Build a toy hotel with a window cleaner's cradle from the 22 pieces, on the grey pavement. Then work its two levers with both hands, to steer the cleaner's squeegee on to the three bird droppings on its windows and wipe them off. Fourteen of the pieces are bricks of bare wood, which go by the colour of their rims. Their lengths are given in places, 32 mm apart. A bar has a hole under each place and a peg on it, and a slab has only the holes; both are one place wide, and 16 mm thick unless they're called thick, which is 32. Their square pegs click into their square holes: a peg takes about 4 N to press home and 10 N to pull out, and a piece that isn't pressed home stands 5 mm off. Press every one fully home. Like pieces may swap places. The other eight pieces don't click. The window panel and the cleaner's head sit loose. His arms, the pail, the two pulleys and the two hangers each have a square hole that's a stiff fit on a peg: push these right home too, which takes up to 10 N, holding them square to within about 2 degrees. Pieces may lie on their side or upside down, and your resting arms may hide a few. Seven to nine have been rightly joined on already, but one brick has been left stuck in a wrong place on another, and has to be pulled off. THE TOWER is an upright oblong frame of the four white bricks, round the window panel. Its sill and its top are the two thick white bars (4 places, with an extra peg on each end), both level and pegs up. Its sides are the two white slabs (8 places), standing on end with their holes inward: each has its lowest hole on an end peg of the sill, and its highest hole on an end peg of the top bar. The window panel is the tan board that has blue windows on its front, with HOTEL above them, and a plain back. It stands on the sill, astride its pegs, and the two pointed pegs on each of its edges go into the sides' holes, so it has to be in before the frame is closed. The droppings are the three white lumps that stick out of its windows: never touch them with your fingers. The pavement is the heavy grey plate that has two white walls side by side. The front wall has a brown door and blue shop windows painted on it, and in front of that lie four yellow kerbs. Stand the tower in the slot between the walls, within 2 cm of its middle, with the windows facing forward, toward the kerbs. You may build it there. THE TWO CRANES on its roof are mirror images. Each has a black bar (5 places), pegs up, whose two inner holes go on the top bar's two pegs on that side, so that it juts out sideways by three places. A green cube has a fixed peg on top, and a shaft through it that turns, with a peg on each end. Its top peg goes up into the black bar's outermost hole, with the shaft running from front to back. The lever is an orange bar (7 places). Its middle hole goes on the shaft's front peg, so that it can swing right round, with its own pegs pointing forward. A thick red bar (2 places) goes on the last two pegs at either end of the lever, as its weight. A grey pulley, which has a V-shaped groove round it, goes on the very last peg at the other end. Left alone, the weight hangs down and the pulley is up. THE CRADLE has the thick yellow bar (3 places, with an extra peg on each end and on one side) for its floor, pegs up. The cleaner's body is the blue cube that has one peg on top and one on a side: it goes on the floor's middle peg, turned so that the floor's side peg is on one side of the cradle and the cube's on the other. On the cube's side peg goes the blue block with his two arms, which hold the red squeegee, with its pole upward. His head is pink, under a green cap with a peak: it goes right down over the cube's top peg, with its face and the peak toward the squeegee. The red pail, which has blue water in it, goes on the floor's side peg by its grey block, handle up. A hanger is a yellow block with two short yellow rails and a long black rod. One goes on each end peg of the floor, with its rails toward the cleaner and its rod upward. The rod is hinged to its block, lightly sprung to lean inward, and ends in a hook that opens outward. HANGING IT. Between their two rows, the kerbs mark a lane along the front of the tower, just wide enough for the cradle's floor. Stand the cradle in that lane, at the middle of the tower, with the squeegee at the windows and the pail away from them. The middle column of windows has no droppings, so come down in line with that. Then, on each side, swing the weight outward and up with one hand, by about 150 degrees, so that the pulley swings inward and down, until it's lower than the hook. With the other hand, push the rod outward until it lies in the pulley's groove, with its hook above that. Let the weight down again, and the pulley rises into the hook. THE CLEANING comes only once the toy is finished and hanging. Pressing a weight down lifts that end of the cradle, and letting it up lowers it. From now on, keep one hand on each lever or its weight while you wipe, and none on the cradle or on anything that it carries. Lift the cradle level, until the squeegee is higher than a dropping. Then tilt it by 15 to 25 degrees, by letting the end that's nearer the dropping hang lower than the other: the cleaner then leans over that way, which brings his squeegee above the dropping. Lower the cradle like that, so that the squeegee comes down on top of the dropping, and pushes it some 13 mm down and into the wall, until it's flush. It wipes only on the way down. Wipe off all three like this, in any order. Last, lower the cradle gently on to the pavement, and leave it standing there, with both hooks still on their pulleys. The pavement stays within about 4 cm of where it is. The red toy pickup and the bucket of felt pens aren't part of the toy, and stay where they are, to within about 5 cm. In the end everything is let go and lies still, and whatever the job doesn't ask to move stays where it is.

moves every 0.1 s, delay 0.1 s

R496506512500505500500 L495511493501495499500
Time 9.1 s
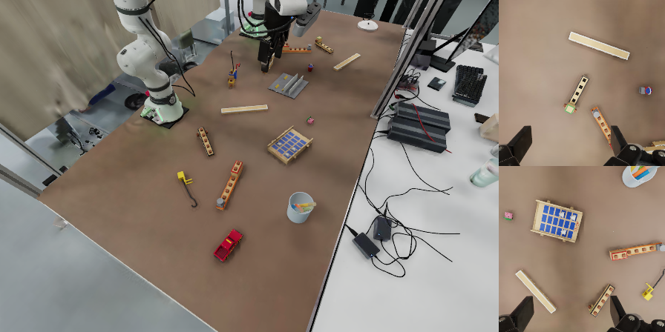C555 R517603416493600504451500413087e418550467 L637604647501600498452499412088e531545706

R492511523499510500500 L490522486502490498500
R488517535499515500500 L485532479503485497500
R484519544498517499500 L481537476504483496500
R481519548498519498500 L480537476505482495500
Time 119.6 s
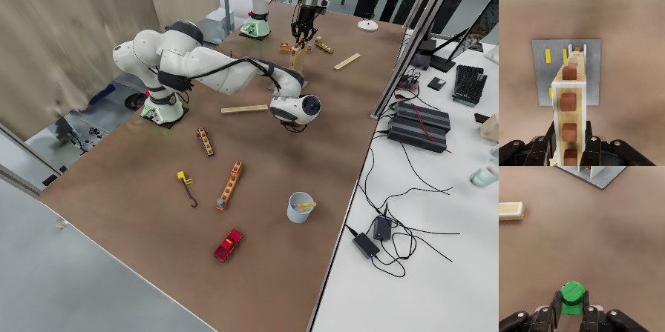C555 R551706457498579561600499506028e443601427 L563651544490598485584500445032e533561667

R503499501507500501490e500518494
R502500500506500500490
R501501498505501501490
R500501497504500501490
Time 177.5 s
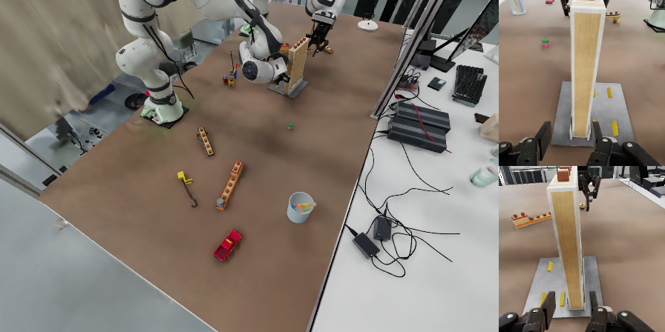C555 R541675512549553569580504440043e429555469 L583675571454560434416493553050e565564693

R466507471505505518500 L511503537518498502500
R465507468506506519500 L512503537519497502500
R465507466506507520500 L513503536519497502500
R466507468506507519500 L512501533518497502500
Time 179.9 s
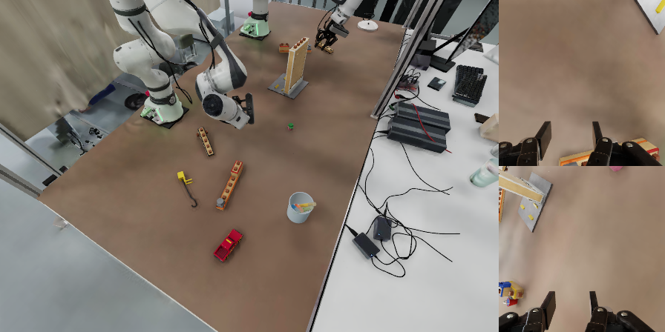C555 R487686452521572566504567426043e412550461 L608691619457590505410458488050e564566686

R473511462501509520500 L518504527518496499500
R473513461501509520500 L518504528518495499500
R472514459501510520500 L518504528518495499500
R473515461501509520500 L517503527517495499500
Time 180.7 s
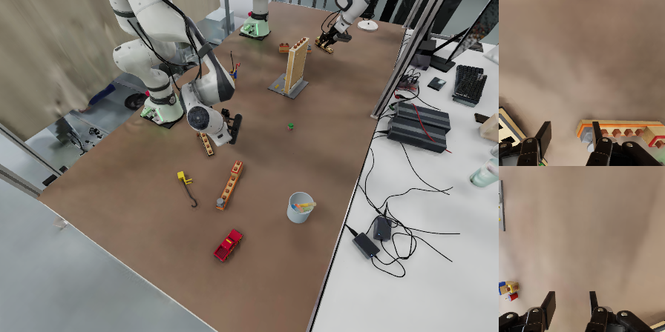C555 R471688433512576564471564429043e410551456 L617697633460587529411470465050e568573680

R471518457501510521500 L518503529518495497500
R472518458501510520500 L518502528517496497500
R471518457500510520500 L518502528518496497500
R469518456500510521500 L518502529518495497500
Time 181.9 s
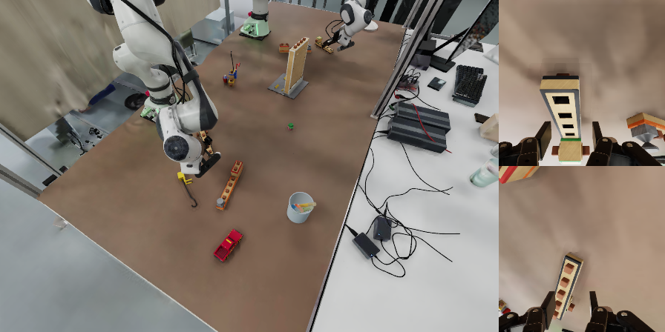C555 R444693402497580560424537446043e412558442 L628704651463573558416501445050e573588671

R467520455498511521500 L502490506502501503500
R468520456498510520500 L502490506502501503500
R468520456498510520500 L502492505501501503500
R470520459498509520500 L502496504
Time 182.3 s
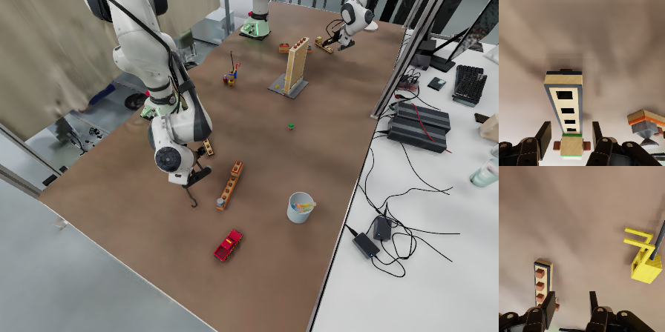C555 R437695393492580560415526454043e413561438 L629702652462571559417502444050e574589671

R472519462498508519500 L501499502
R476519466498507517500
R482517474498504514500
R484516477499503512500
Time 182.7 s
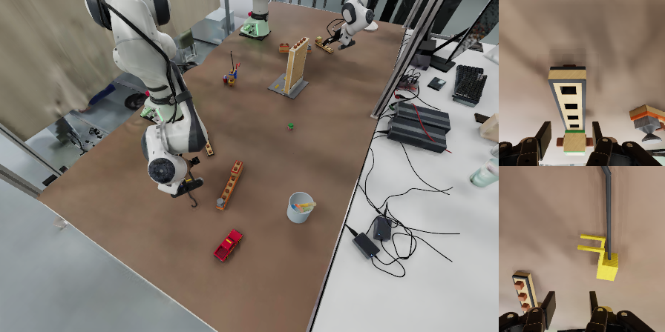C555 R430697384488580559409514461043e415565433 L629702653461571559416500446050e574589671

R485515479499503512500
R485515480499503511500
R486515481499503511500
R486515482499502511500
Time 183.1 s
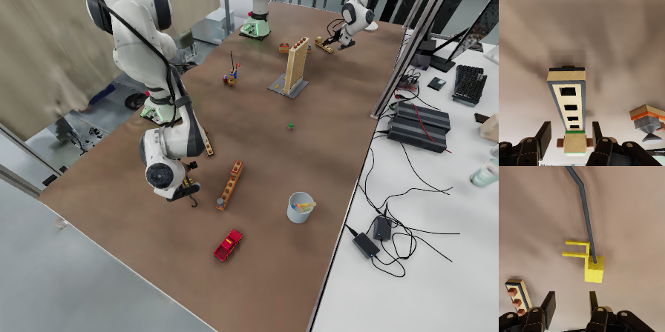C555 R428697381486580559407510464043e416567431 L629702653462571559416500446050e574589671

R486515482499502510500
R486515482499502510500
R487515484499502510500
R489515486499501509500
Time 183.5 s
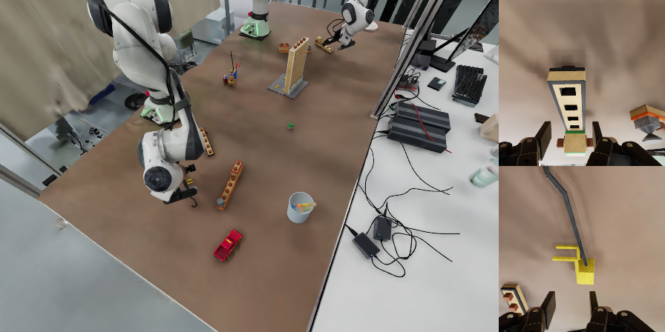C555 R426698379485580558406507466043e416569430 L629702653462571559416500446050e574589671

R491514488500500508500
R492514490500500507500
R492513490500500507500
R492513490499500507500
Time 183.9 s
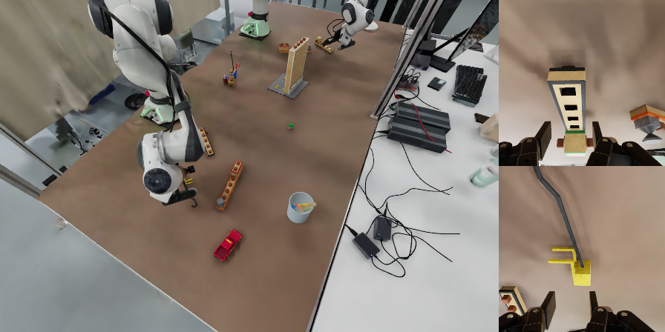C555 R425698378483579558406505467043e417570429 L629702653462571559416500446050e574589671

R494512492500500506500
R498510495500500504500
R500506497
R501501499
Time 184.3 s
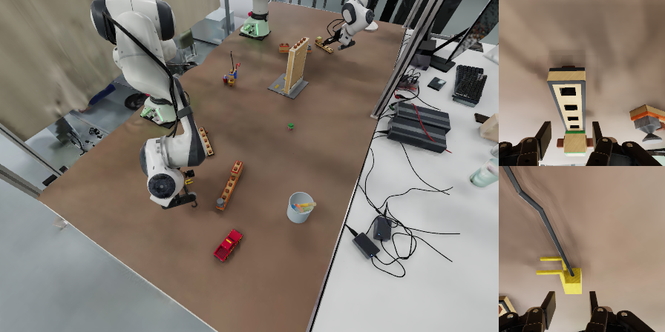C555 R424701376479579558406500467043e418572427 L629702653462571559416500446050e574589671

R501498500
R501496501
R500497501
R500497502
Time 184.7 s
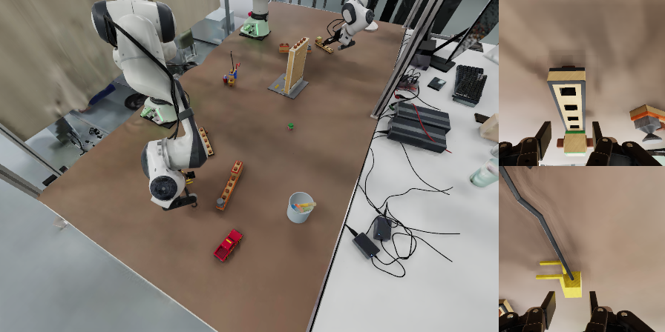C555 R424702375479579558406499467043e418573426 L629702653462571559416500446050e574589671

R500498503
R500498503
R500498503
R500498503
R500498503
R500499503
R500499503
hold
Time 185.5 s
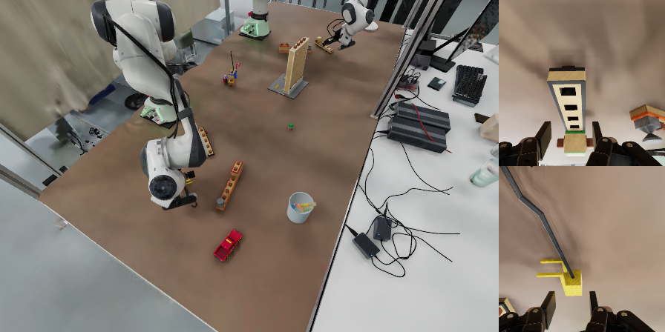C555 R424701375479579558406499467043e418573427 L629702653462571559416500446050e574589671

hold
hold
hold
R500502498
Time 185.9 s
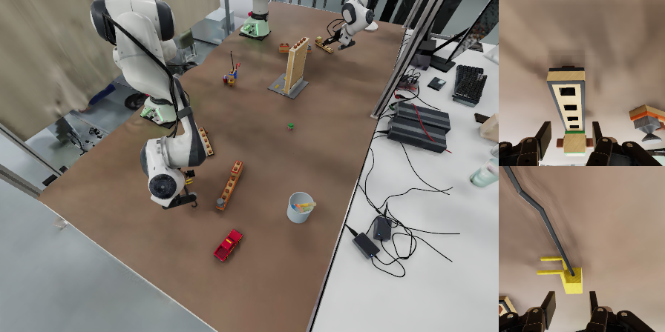C555 R424701376479578558406500467043e417572427 L629702653461571559416500446050e574589671

R499511503499498499500 L495507508
R498520507499496499500 L492515515501500499500
R496525511499496499500 L489521519
R495526513500496500500 L489524520
R495522510500496500500 L492520517
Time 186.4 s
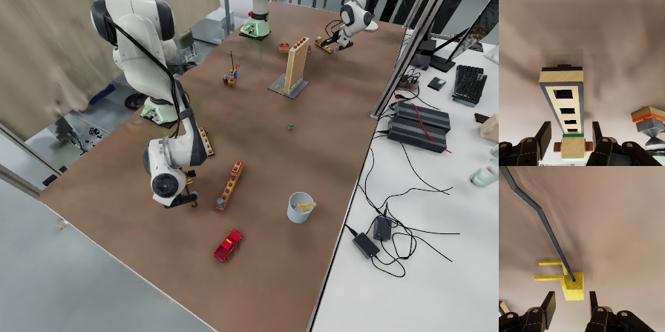C555 R424705379479579558406500466043e418572427 L627705656460570560416499446050e574589671

R495518506500497500500 L494514513
R496513501500497499500 L498508509499500497500
R497510498 L500504505499500497500
R498508496 L502502504499500497500
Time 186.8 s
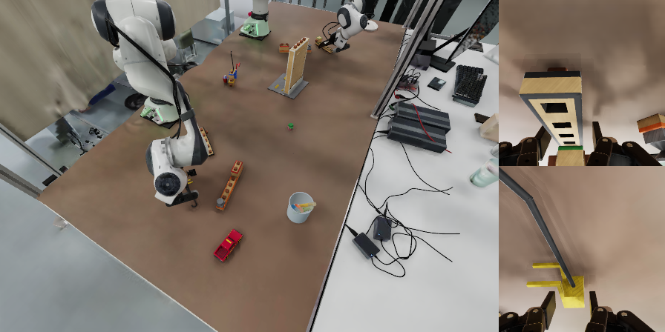C555 R422708382478578558406500465043e418572427 L624709659460569560416498445050e574588672

R499507496 L502502503499500497500
R499507496499498499460 L502503502499500497460
R498506496500498500460 L502504502500500497460
R498505497500498500460 L502503502500501497460
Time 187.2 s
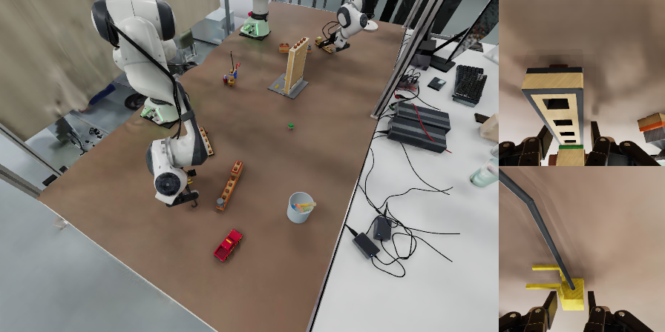C555 R422709381478579557407500464030e418573427 L624709659460570559416499445036e574587672

R499503498500499501469 L502502502500501498464
R499503497500500501474 L502502502500501499468
R499503498500500501474 L502502502501501499469
R499503498500500500474 L501502501501501500469
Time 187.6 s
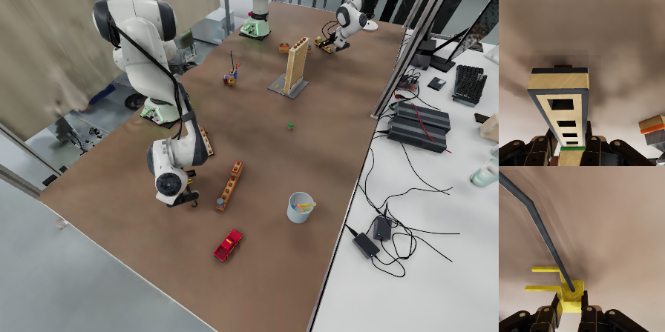C555 R422709381477579557407500463025e419573427 L624709660461571559416500445032e573586673

R500503498 L501502501
R500503498
R500503498
R500503498
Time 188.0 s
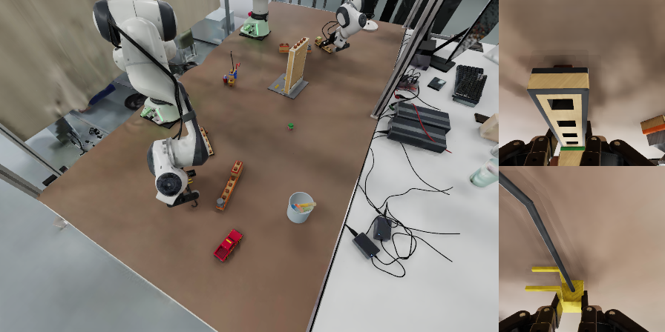C555 R422709381477579557407500463025e419573427 L625709660462571560416501446032e573586673

R500503498
R500503498
R500491498 L500490500
R500479498 L501478500
R509470507497501499490 L502472497493502502490
R519462517494500496490 L503466493487504503490
R520463521494500496490 L501469493487505504490
R527465530492501495490 L499476494485506504490
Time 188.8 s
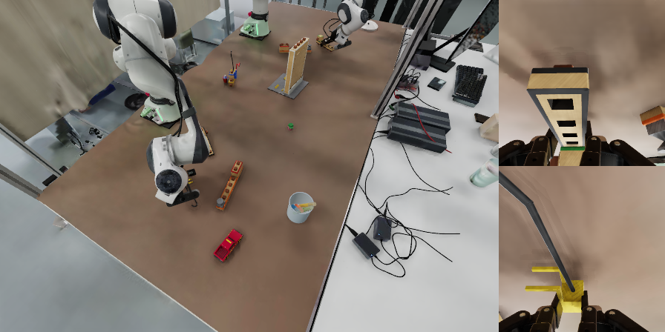C555 R425705381477581554408500461025e418569431 L627704659463574556415497448032e573582676

R530469536490502494490 L497484492484506505490
R533472542488502492490 L496489490482507506490
R527477538490503493490 L494492491486505506490
R529478540490503492490 L495491491485505506490
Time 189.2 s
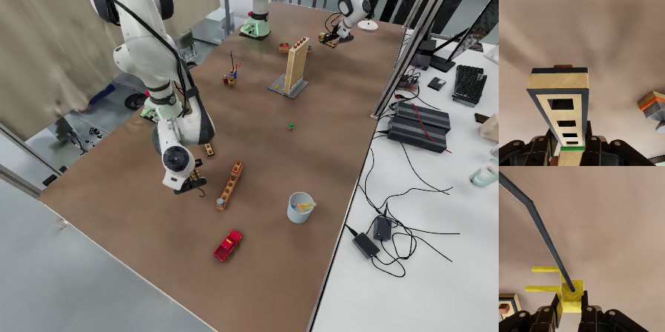C555 R432701386480586546409501459025e417562439 L629701658465580549412491453032e572577680

R531480541489504492490 L495491489483505506490
R536480544488504491490 L496490487481506506490
R529482539491504492490 L496490489485504505490
R530483540491503492490 L496489490485505505490
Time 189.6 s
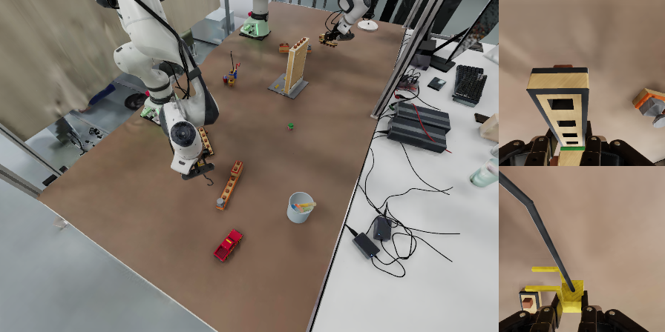C555 R440698394484592537410502457025e413555448 L629701657465584540410482459032e571575684

R531485540490503492490 L496489488483505505490
R534487543488504491490 L497490487481506505490
R526487537491504493490 L496490489485505504490
R527487539491503492490 L497489490485505504490
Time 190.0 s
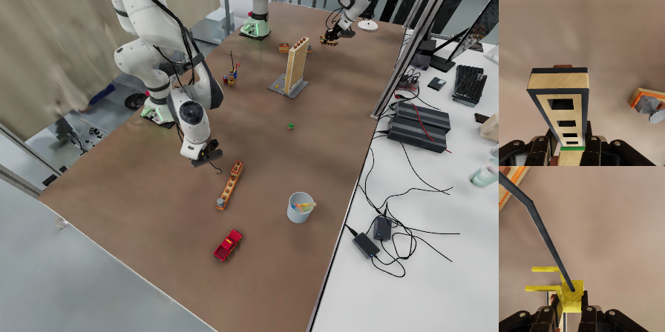C555 R449697402490596527410503456025e410551456 L630700655465588531409475466032e571572687

R528487539490503492490 L497489489484506504490
R532488541489503491490 L498489487481507504490
R524488536491504493490 L498490489485505503490
R524488537491503493490 L498489490484505503490
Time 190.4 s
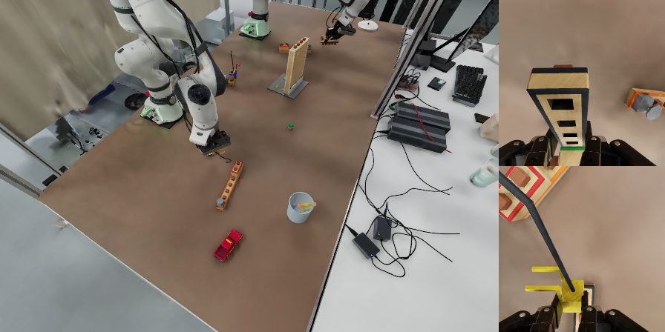C555 R459697410496598517411504455025e407548463 L631699653464591521408470475032e570570691

R525488536490503492490 L498489489483506502490
R529489539489503491490 L498489487481507502490
R522489533492503493490 L498489490485505502490
R522489535491503493490 L498489490485506502490
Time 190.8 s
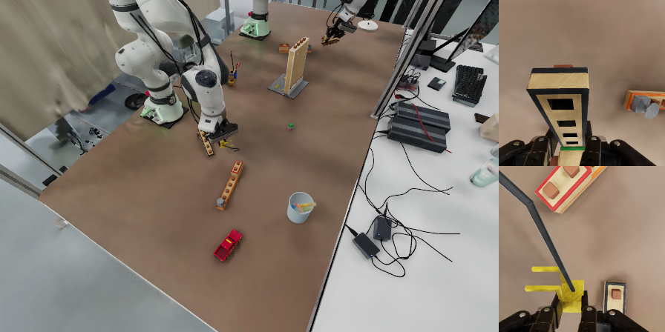C555 R468697418502600507412505453025e406546468 L632699651465593511407466484032e570568695

R523489533490503493490 L499489488484506501490
R527490536488503493490 L500489486482507501490
R518490530491502495490 L499490489485505501490
R518490530491502494490 L500489490485505501490
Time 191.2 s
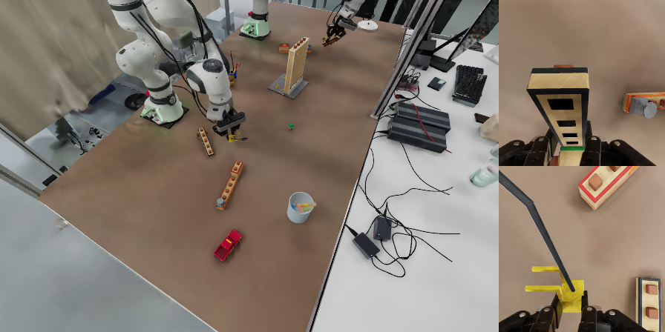C555 R478697428509600497412506453025e406546472 L633698649465594500407465495032e570567698

R520490529490502494490 L500489489484506500490
R524490531488502493490 L501488488482507500490
R517491526491502495490 L500489490485505500490
R517493525491502494490 L501489490485505499490
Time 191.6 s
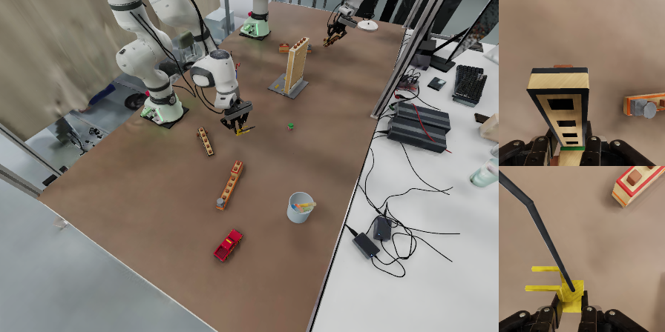C555 R486696436514598488413506451025e407546474 L634697648465593491406465503032e570566701

R519494523489503494490 L501489489484506499490
R525495525488503493490 L502488487482507499490
R521496520491503494490 L501489490485505499490
R528496521490503493490 L502489490485505498490
